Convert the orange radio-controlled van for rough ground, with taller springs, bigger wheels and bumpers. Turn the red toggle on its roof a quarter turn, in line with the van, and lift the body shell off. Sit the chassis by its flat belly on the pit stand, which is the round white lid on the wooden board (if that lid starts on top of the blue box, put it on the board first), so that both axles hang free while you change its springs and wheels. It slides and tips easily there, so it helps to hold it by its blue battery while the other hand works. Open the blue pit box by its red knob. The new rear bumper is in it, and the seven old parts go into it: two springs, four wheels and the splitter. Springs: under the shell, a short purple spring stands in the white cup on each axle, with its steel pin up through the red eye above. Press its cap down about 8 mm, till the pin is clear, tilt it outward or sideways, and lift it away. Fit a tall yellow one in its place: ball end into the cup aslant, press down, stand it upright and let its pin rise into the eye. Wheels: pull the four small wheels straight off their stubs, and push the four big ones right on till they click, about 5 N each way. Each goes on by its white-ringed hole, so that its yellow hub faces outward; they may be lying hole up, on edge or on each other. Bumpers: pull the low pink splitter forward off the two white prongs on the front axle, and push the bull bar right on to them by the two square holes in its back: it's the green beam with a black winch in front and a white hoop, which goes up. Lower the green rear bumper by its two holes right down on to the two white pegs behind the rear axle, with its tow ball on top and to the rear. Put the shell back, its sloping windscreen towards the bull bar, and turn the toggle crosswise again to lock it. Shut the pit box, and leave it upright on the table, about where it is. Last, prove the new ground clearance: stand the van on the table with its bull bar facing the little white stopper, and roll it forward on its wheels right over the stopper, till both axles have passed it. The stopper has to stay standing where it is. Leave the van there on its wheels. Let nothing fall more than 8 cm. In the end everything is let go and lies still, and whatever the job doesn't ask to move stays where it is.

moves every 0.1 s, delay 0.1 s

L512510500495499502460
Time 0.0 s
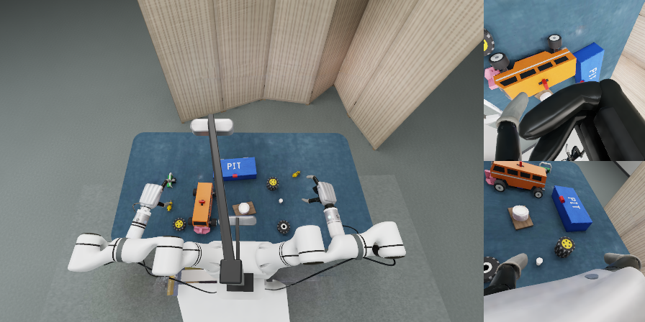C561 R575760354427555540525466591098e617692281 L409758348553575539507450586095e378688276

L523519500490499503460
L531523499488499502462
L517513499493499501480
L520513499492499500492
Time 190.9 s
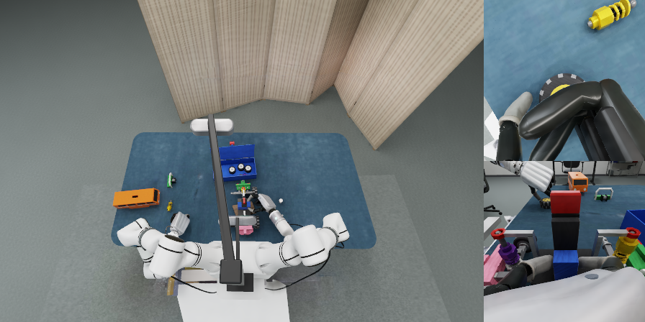C561 R506801347406535496496501600029e594735300 L411813323472595515546499589085e395729298

R500503498 L500506499
R500503498 L500502500500500500460
R500503499 L501501500500500500460
R500503499 L501501499500500500460
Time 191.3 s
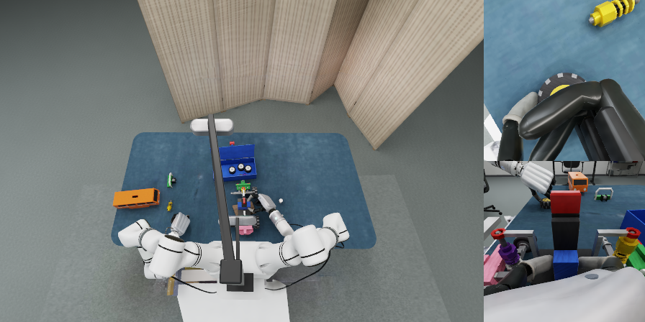C561 R506801347406535496496501600029e594735300 L411815323472595515546499589067e396730298

R500503498 L500501499500500500460
R500503498 L500501500500500500460
R500503499 L500501500500500500460
R500503499
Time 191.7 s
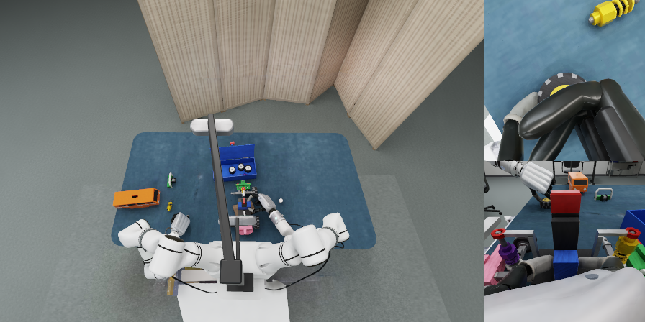C561 R506801347406535496496501600029e594735300 L411815323472595516547499589066e396729298

R500503498
R500503498
R500503499
R500503499
R500503498
R500503498
R500503499
R500503499
R500503498
R500503498
R500503499
R500503499
R500503498 L502491500499499499490
R500503498 L504481501
R500503499 L513480511499498491490
R500503499 L522485517497496484490
R500503498 L525489521497496483490
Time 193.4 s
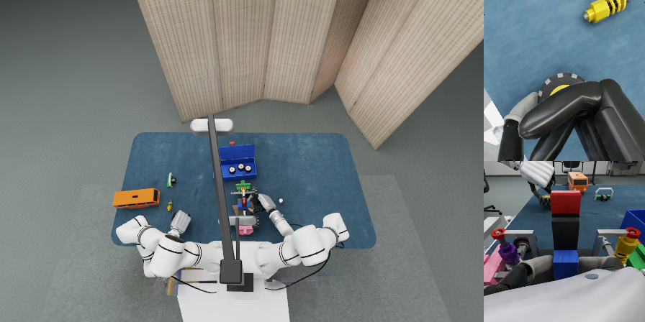C561 R506801347406535496496501600029e594735300 L415810325481597512543498590066e395726301

R500503498 L525492521496495482490
R500503499 L524494520496495482490
R500503499 L524495521497496483490
R500503498 L524496520497496483490
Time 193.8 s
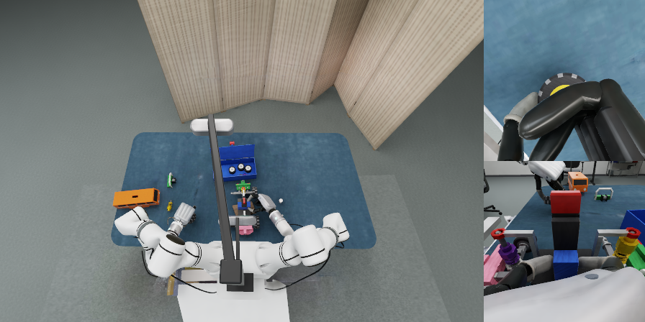C561 R506801347406535496496501600029e594735300 L426807333508600505535492594066e395719308

R500503498 L524497520496496483490
R500503499 L523497521496495483490
R500503499 L524498521497495483490
R500503498 L524498521497496483490
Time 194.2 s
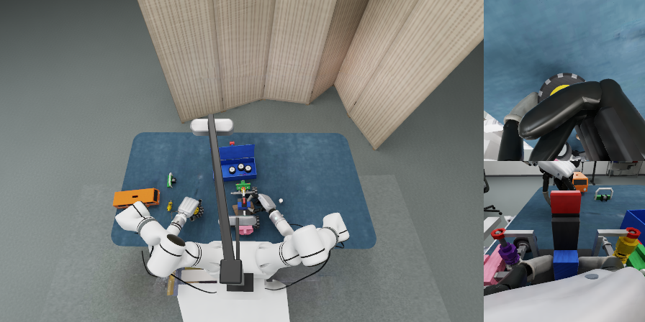C561 R506801347406535496496501600029e594735300 L436806340534594501525490596066e396716312

R500503498 L525499520496496483490
R500503499 L525499520496496483490
R500503499 L526499519497496482490e502505499
R500503498 L526499520497496482490e503508498
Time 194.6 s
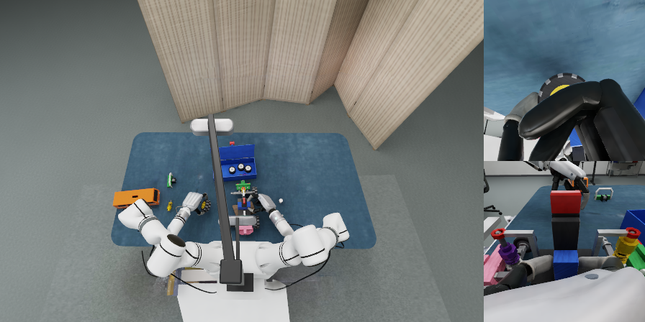C561 R506801347406535496496501600029e594735300 L446806348558582499515491598066e398717314

R500503498 L525500519496495482490
R500503499 L525500519496495483490
R500503499 L527500519497496483490
R500503498 L527499519497496482490
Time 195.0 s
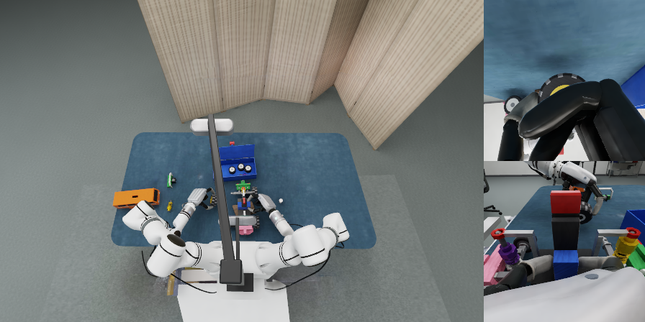C561 R506801347406535496496501600029e594735300 L456806356578563500505494600066e400721313

R500503498 L525499517497496483490
R500503499 L516500511498498491490
R500503499 L514501509499499493490
R500503498 L514500510499498491490
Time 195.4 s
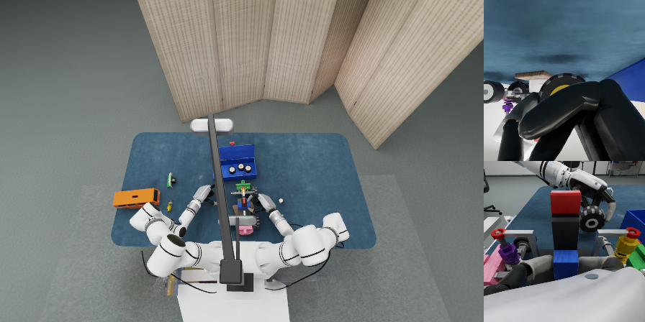C561 R506801347406535496496501600029e594735300 L464807361588548502499498600066e404725313

R500503498 L515501509499498491490
R500502499 L512501507499498493490
R500502499 L508500505499499496490
R500503498 L506501503
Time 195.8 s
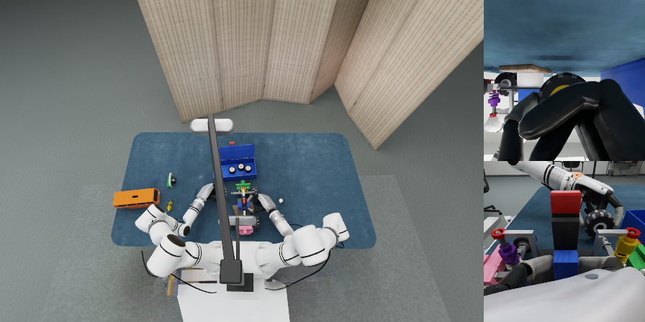C561 R506801347406535496496501600029e594735300 L469807365593536504495501600066e408730313

R500503498 L506503503500500499490
R500503499 L507504502
R500503499 L507504502500500498490
R500503498 L506504502
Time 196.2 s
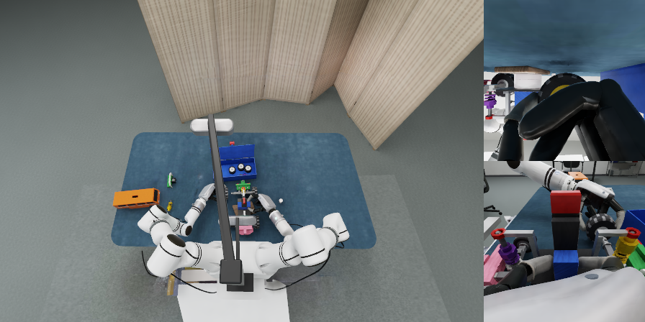C561 R506801347406535496496501600029e594735300 L471809366594535504495501600066e409731312

R500503498 L504503501
R500503499 L502500500
R500503499
R500503498
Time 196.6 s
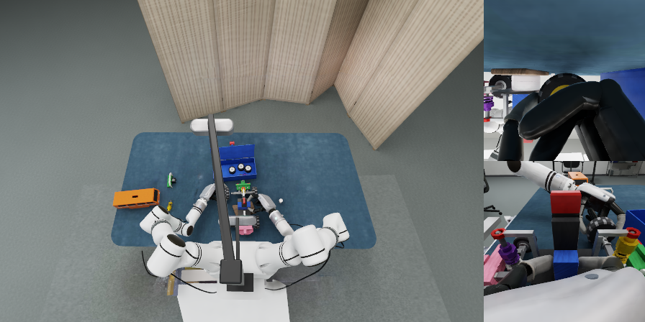C561 R506801347406535496496501600029e594735300 L473810366594534504495502600066e411733312

R500503498
R500503499
R500503499
R500503498
R500503498
R500503499
R500503499
R500503499
R500503498
R500503498
R500503499 L504501500500500499490
R500503499 L509501500500499498490
R500502499 L512501499
R500503498 L511501499
R500503498 L510500500
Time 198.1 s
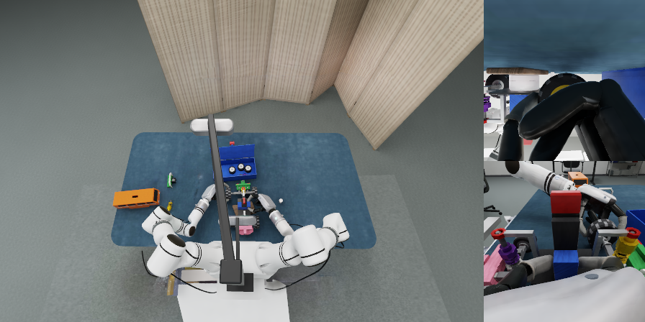C561 R506801347406535496496501600029e594735300 L475810366595532505494501600066e412734312

R500503499 L511500500
R500503499 L511500500
R500503498 L510500500
R500502498 L509500500
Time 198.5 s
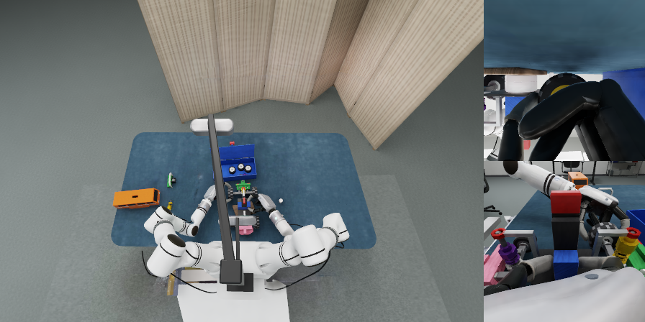C561 R506801347406535496496501600029e594735300 L478810367594532506494501600066e414735312

R500502499 L511499499
R500503499 L508500499
R500503498 L506500500
R500503498 L503500500
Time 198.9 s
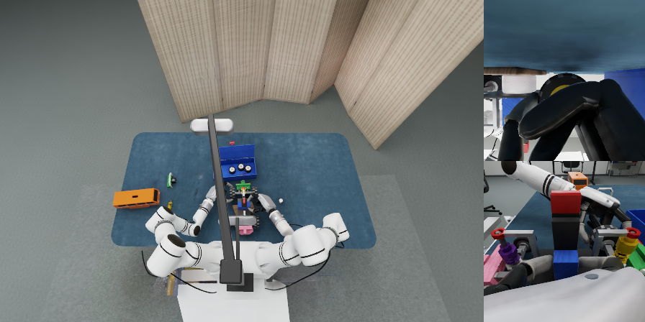C561 R506801347406535496496501600029e594735300 L481810367594532506494501600066e415736312

R500503499 L503499499
R500502499 L503499499
R500502498 L503499499
R500503498 L503499499
R500503498 L503499499
R500502498 L503500499
R500502498 L502500499
R500503498 L502499499
R500503498 L502499499
R500503498 L502500499
R500502498
R500502498
R500503498
R499503498
R500502498 L502500499500501499531
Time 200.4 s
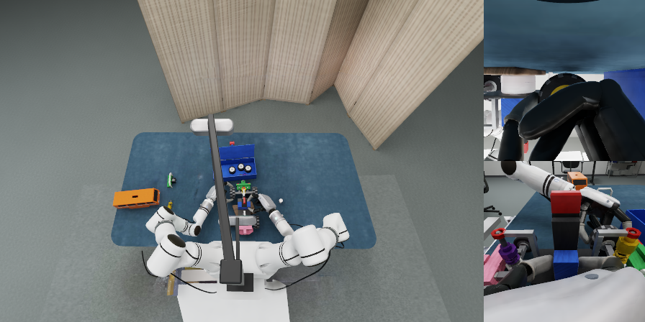C561 R506801347406535496496501600029e594735300 L481810367595532506493501600066e415736312

R500502498 L502499499500501499531
R499503498 L501500499500501500522
R499503498 L495502502500499501505
R500502498 L495502502
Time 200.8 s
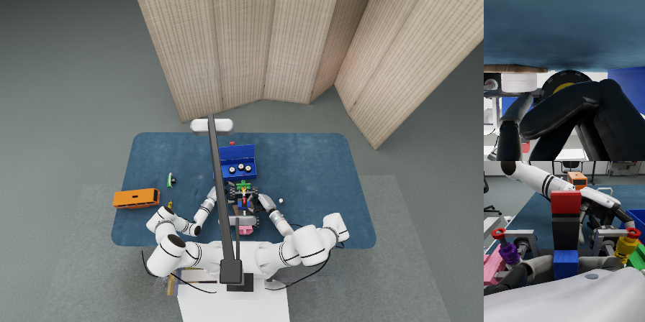C561 R506801347406535496496501600029e594735300 L483810366595531504495501600085e416736312

R500502498 L497501501
R500503498 L497501500
R499503498 L484499497
R500502498 L470497495
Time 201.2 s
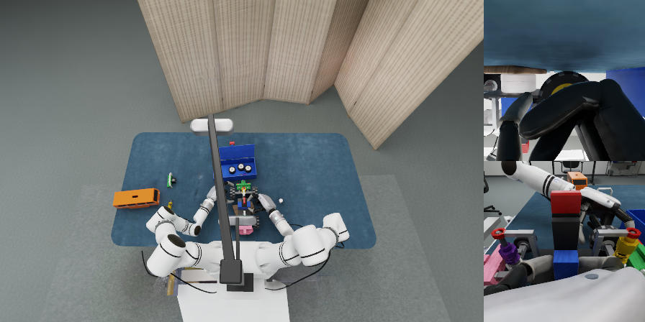C561 R506801347406535496496501600029e594735300 L482810366595531505495501600085e416736312

R500502498 L473497483500500503500
R500503498 L484498470500500504500
R499503498 L491497464499500502500
R500502498 L493498477
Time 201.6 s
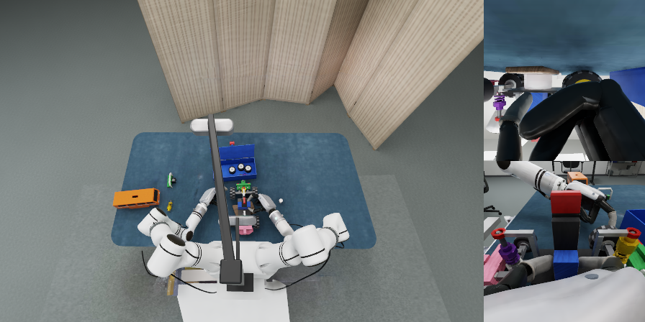C561 R506801347406535496496501600029e594735300 L473809358594535505495501600085e408733309

R500502498 L494497477500500501500
R500503498 L493497470500501503500
R499503498 L491498464499501503500
R500502498 L494498477
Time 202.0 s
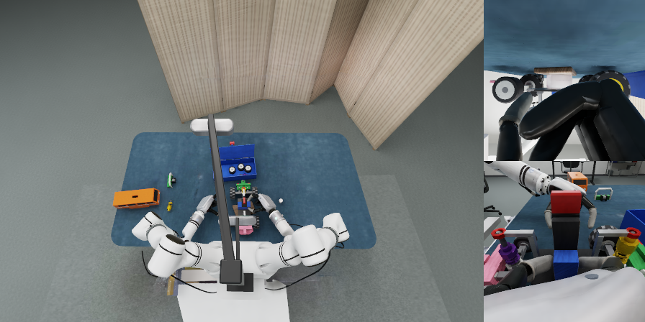C561 R506801347406535496496501600029e594735300 L470808346592538504495501600085e404733305

R500502498 L499498476500500502480
R500503498 L503496470501500503480
R500503498 L505496463499500502491
R500502498 L504497476e495505485
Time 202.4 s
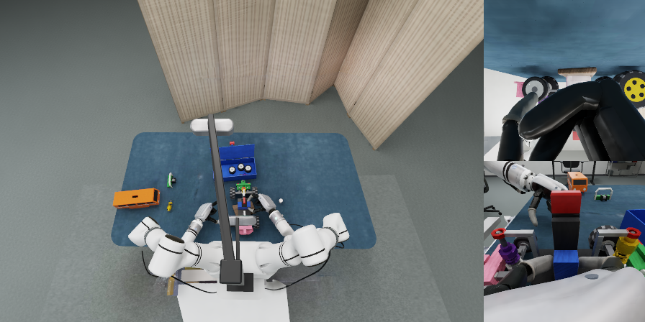C561 R506801347406535496496501600029e594735300 L469807335591542504495501600070e402735300

R500502498 L512499483499500501500e501508487
R500503498 L519501485
R500503498 L522499485
R500502498 L516499488500500500500
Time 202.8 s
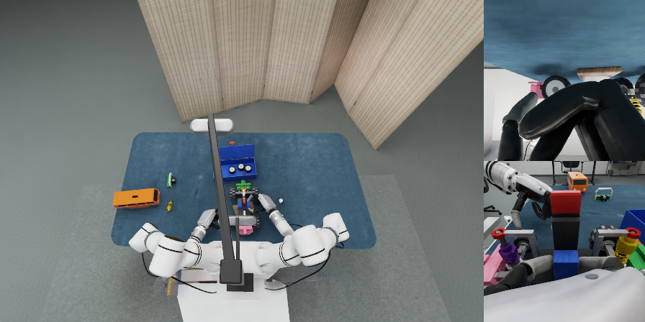C561 R506801347406535496496501600029e594735300 L474807327590544503496501600070e402738295

R500502498 L511500491
R500503498 L510502495
R500503498 L509503499
R500502498 L509503500
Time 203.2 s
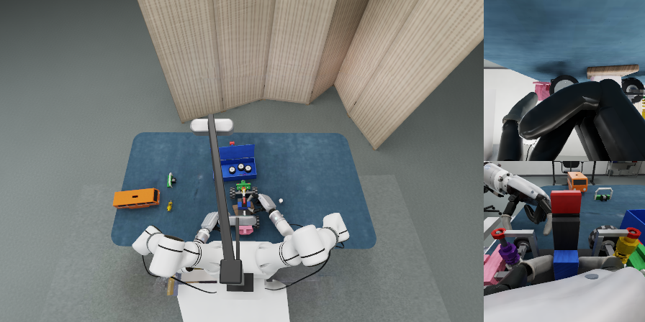C561 R506801347406535496496501600029e594735300 L479808324590544503496501600070e405741293

R500502498 L508503500e502505492
R500503498 L508503500e501504490
R500503498 L508503500
R500502498 L508502500
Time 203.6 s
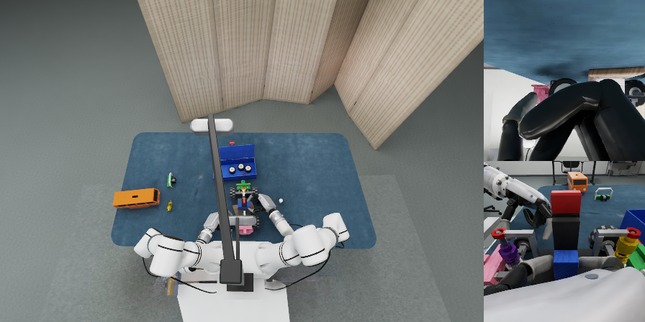C561 R506801347406535496496501600029e594735300 L481809324589545503496502600070e406742291

R500502498 L505501500500500500460
R500503498 L502501500500500500460
R500503498 L501501500500500500460
R500502498 L501500500500500500463
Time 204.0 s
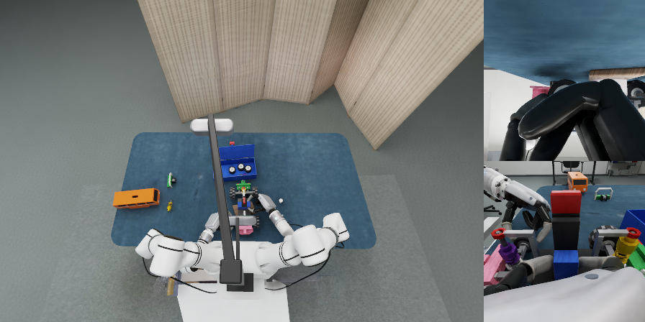C561 R506801347406535496496501600029e594735300 L483809324589545503496501600042e407743290

R500502498 L501500500500500500463
R500503498 L501500500500500500463
R500503498
R500502499
R500502499
R500503498
R500503498
R500502498
R500502498
R500503498
R500503498
R500502499
R500502498
R500503498
R500503498
R500502498 L496500500
R500502498 L492500500
R500503498 L488500499
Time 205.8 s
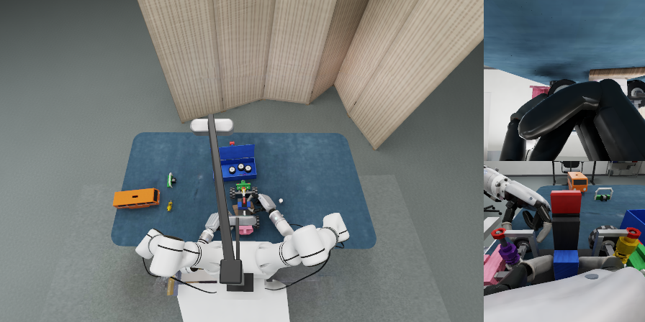C561 R506801347406535496496501600029e594735300 L483809324590544503496501600042e407743290

R500503498 L487501499
R500502499 L488501500
R500502499 L491500500
R500503498 L491500500e492496494
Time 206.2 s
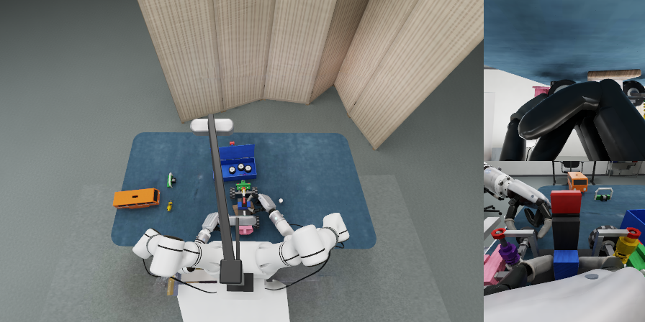C561 R506801347406535496496501600029e594735300 L479810324589545503496501600042e404741290

R500503498 L491499499e492496493
R500502499 L492500500
R500502499 L496500500
R500503498
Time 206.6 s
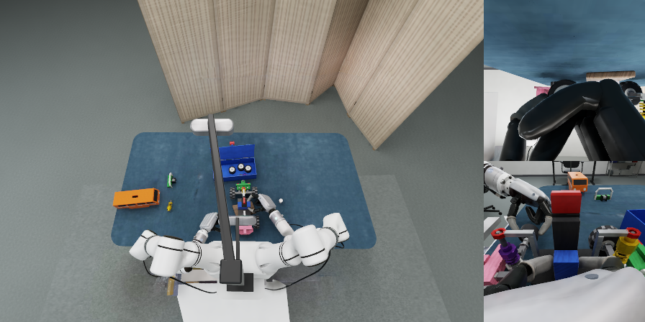C561 R506801347406535496496501600029e594735300 L476809324589545503496501600042e402739289

R500503498
R500502499
R500502499
R500503498
R500503498
R500502499
R500502499
R500503498
R500503498
R500502499
R500502499
R500503498 L486486513503503506490
R500503498 L471472525506506512490
R500502499 L464465534508507513490
R500502499 L466466532508508513490
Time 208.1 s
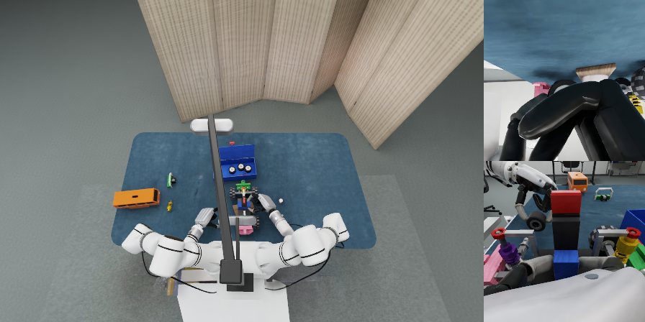C561 R506801347406535496496501600029e594735300 L468803330584554501502496600042e396731295

R500503498 L471470533508509514490
R500503498 L476474533508509515490
R500502499 L486480533509509515490
R500502499 L492486533508509515490
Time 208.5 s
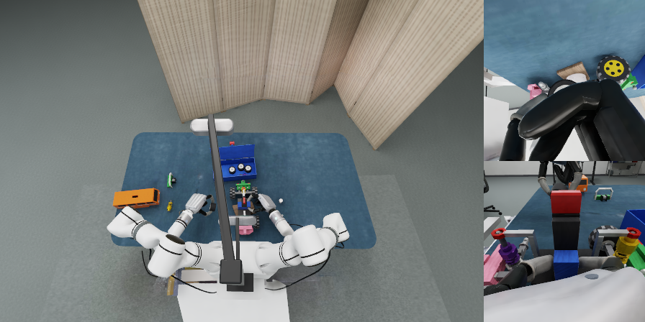C561 R506801347406535496496501600029e594735300 L456791343570571498516486598042e391712306

R500503498 L500491533508509514490
R500503498 L503494534508508514490
R500502499 L509499533508509514490
R500502499 L512501534508509514490
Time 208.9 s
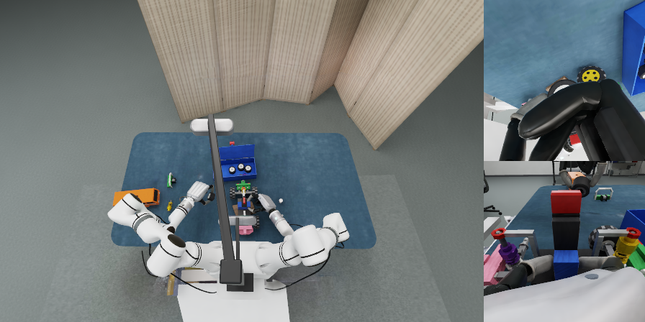C561 R506801347406535496496501600029e594735300 L455789354555583499530481594042e394704314

R500503498 L515503534508509514490
R500503498 L517504533508509514490
R500502499 L517504533508509514490
R500502499 L517504533508509514490
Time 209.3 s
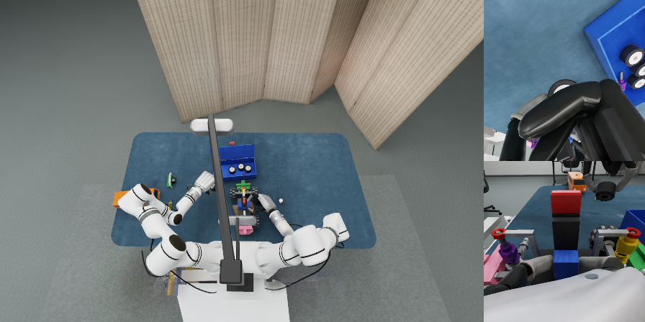C561 R506801347406535496496501600029e594735300 L459790368536593504546479586042e402701323

R500503498 L517505533508509514490
R500503498 L517505532508509514490
R500502499 L517505532508509515490
R500502499 L517505532508509515490
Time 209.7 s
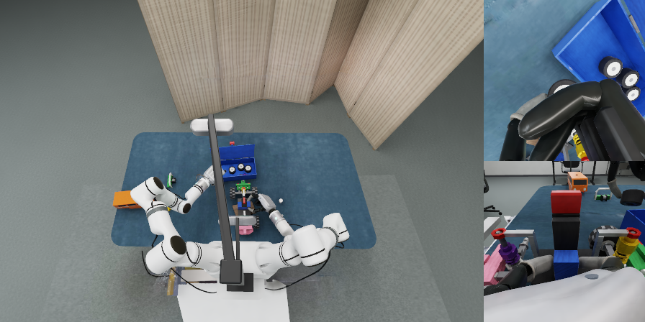C561 R506801347406535496496501600029e594735300 L464792384513598513562482576042e414700331

R500503498 L517505532507509514490
R500503498 L516505532507509514490
R500502499 L515505532508509515490
R500502499 L516506531508509515490
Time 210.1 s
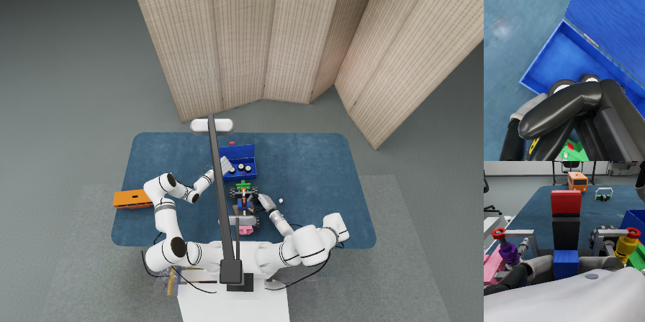C561 R506801347406535496496501600029e594735300 L470794398494597523574488566042e425701335

R500503498 L516509531508509515490
R500503498 L514509529507508514490
R500502499 L510507517504506509490
R500502499 L506512507502503504490
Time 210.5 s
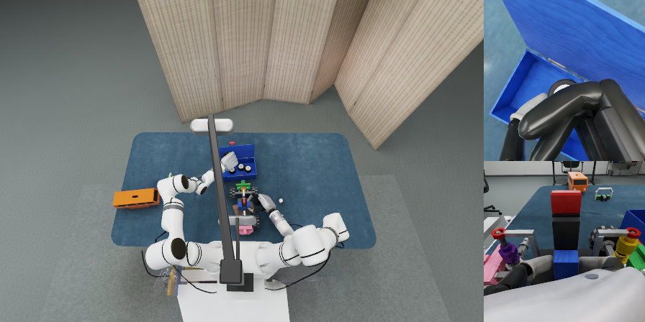C561 R506801347406535496496501600029e594735300 L475797410479592534582497556042e435705336

R500503498 L503518502
R500503498 L502520498
R500502499 L501515499
R500502499 L501512500500501501490
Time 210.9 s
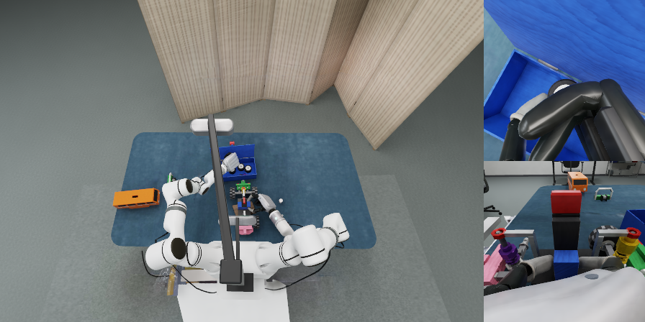C561 R506801347406535496496501600029e594735300 L476802412478591536583499555042e438711335

R500503498 L501510500
R500503498 L501509499
R500502499 L501508499
R500502499 L500509499
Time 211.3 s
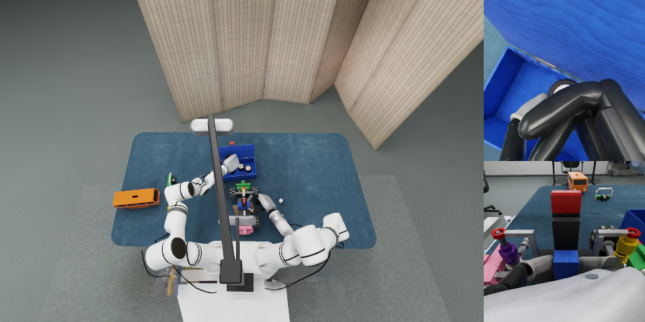C561 R506801347406535496496501600029e594735300 L476806412477590536584499554042e439715333

R500503498 L500509499
R500503498 L500506499500500501518
R500502499 L501503499500500500518
R500502499 L501502499500500500515
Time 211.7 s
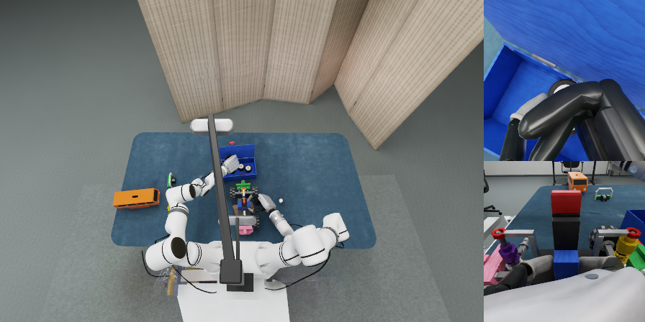C561 R506801347406535496496501600029e594735300 L476808412477590537584499554044e439718332

R500503498 L501502498500500500505
R500503498 L501501498
R500502499 L501501498
R500502499
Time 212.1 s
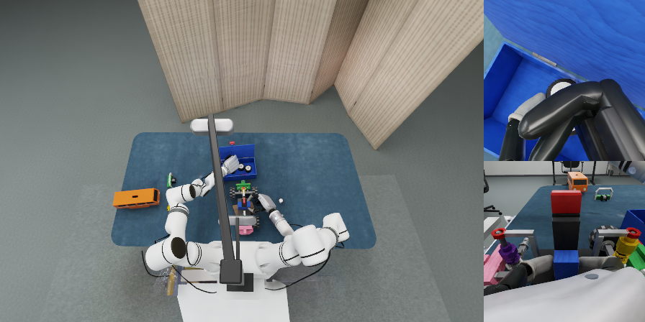C561 R506801347406535496496501600029e594735300 L476808412477590537584499554048e439718332

R500503498
R500503498
R500502499
R500502499
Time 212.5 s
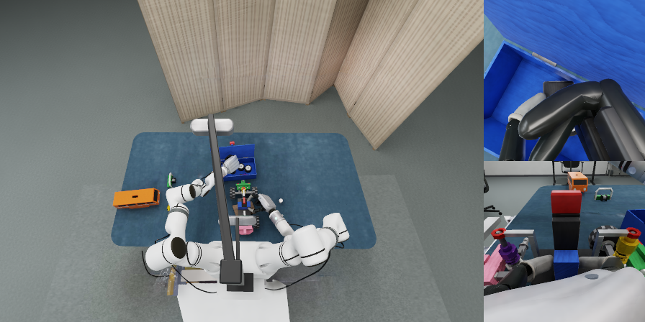C561 R506801347406535496496501600029e594735300 L476808412477590537584499554048e439718332

R500502498
R500503498
R500502498
R500502499
R500503499
R500502498
R500502498
R500502499
R500502499
R500503498499500500518
R500503498499500500518
R500502499499500500514
R499498501500500501506
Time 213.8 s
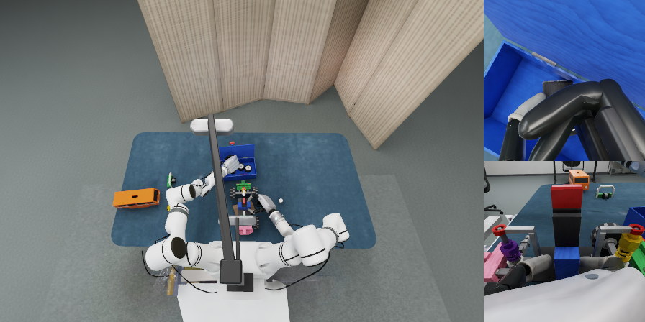C561 R506802346407536495496502600035e594735300 L476808412477590537584499554048e439718332

R499497502
R499497502
R500498502
R501499501
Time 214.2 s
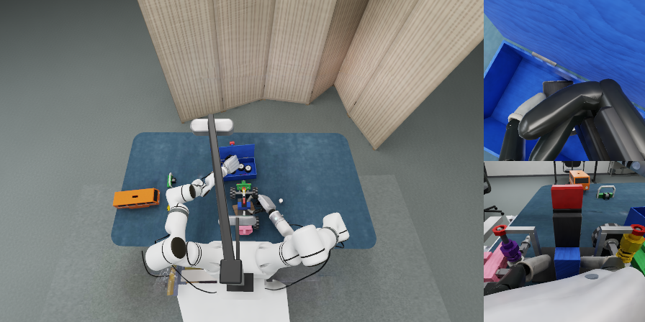C561 R506802346407535495495503600036e594735300 L476808412477590537584499554048e439718332

R501499501
hold
hold
R500499501499494504500
R500499502498487509500
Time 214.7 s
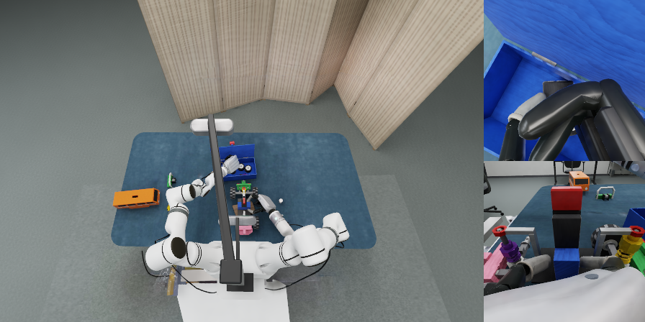C561 R505801346406532493494503600036e594734301 L476808412477590537584499554048e439718332

R503502502500483508500
R503503501501482507500
R501501501500482508500
R500501501500482508500
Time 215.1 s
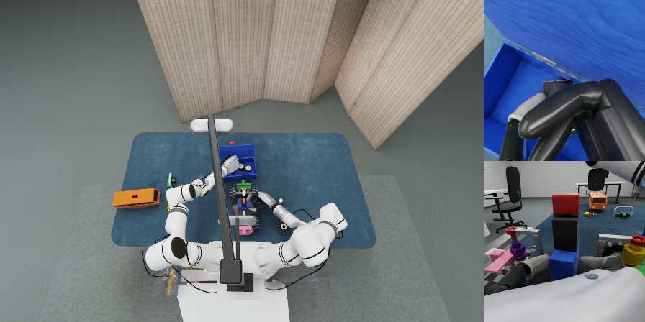C561 R506800347405517472472504596036e591731310 L476808412477590537584499554048e439718332

R499502499502489504461 L500485499
R498502498502496500461 L499470498
R498501498500499500474 L500468503
R499501498500499500474 L491477493499503499500
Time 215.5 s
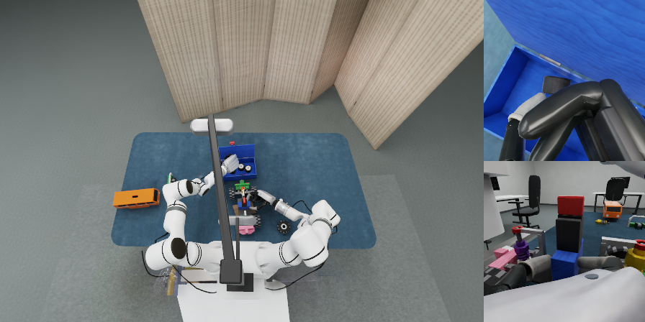C561 R506800348409512461461501592031e586733313 L476804410477590536584500554049e438712334

R499501498500500500474 L483483481498507500500
R499501498 L475481479499508501500
L484488487500504501500
L492494482499506500500
